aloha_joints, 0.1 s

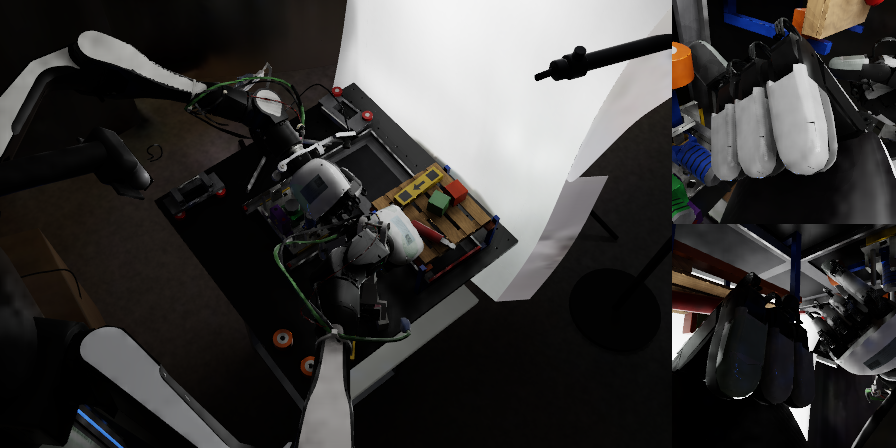R joints -17 -48 46 120 31 -142, 417 -130 118, 0 81 -58, -95 17 25, 87, tips 32 127 72, 34 14 80, 23 74 6, 39 72 -7, 54 70 -20. L joints 27 -87 95 90 -51 34, 486 -22 29, 1 -8 -100, -21 -98 7, 33, tips 36 -103 74, 36 -44 77, 19 -74 13, 34 -73 -1, 48 -73 -14. Camera 27 -540 1142, 33 39 -86, 76 -65 0
[0.477, -1.513, 1.652, 1.576, -0.886, 0.602, 0.35, 0.036, -0.103, 0.074, 0.036, -0.044, 0.077, 0.019, -0.074, 0.013, 0.034, -0.073, -0.001, 0.048, -0.073, -0.014, -0.293, -0.841, 0.806, 2.102, 0.542, -2.484, 0.92, 0.032, 0.127, 0.072, 0.034, 0.014, 0.080, 0.023, 0.074, 0.006, 0.039, 0.072, -0.007, 0.054, 0.070, -0.020]

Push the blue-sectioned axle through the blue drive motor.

[0.483, -1.490, 1.607, 1.574, -0.865, 0.605, 0.11, 0.036, -0.103, 0.074, 0.036, -0.043, 0.077, 0.019, -0.074, 0.013, 0.034, -0.073, -0.001, 0.048, -0.073, -0.014, -0.293, -0.841, 0.806, 2.102, 0.542, -2.484, 0.98, 0.032, 0.127, 0.072, 0.034, 0.014, 0.080, 0.023, 0.074, 0.006, 0.039, 0.072, -0.007, 0.054, 0.070, -0.020]
